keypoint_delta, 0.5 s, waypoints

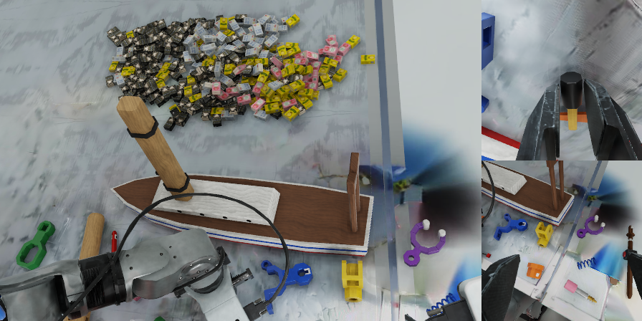R 101 507 151, -22 58 78, 97 4 24, 82. L -179 714 247, -1 100 1, -90 0 -44, 16. Camera 717, -17 81 56, 98 21 0

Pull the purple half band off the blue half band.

R500500500 L509501505515500505487500491
